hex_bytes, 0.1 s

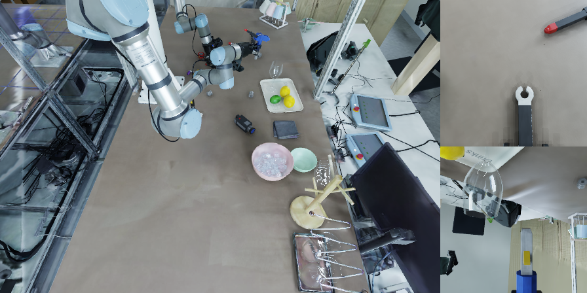R 205 696 1164, 72 23 66, -68 4 73, 20. L -45 992 1415, 25 96 -13, -47 0 -88, 35. Camera 1009, 0 82 58, 100 0 0

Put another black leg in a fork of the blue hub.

800800800800800800FEB800800800800800800A43
